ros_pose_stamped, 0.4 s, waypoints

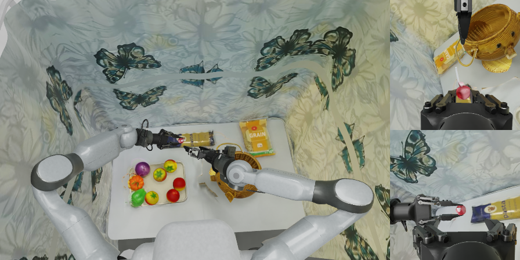R 482 -36 288, 59 57 -57, 14 -77 -62, 89. L 541 22 233, 14 -77 -62, -80 28 -53, 27. Camera 76 -46 1386, 41 -1 -91, -6 -100 -2
right_pose: {position: {x: 0.4823, y: -0.0358, z: 0.2880}, orientation: {x: -0.886, y: 0.041, z: -0.316, w: 0.335}}
right_gripper: {position: 0.0894}
left_pose: {position: {x: 0.5411, y: 0.0218, z: 0.2327}, orientation: {x: 0.432, y: -0.789, z: 0.414, w: 0.138}}
left_gripper: {position: 0.0273}

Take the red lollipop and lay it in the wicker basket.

right_pose: {position: {x: 0.5083, y: -0.0139, z: 0.2643}, orientation: {x: -0.887, y: 0.041, z: -0.317, w: 0.335}}
right_gripper: {position: 0.0538}
left_pose: {position: {x: 0.5403, y: 0.0215, z: 0.2330}, orientation: {x: 0.432, y: -0.790, z: 0.413, w: 0.139}}
left_gripper: {position: 0.0000}
